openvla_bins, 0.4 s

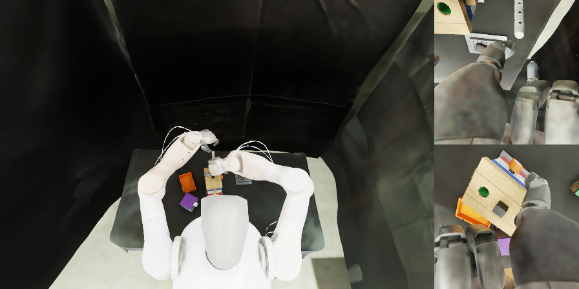R -4 148 1306, -2 9 100, 100 -1 2, 95, tips -62 -44 199, -62 -159 197, -22 -78 97, -3 -80 91, 16 -86 80. L -30 17 1363, 9 44 89, 58 -75 32, 31, tips -45 77 196, -42 115 196, -25 78 97, -3 80 93, 15 86 83. Camera 1352, -1 -56 -83

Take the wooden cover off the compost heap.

117 139 128 134 119 111 255 128 128 128 128 128 128 128 128 128 128 128 128 128 128 128 128 128 128 128 128 128 87 128 128 128 128 128 128 128 128 128 128 128 128 128 128 128
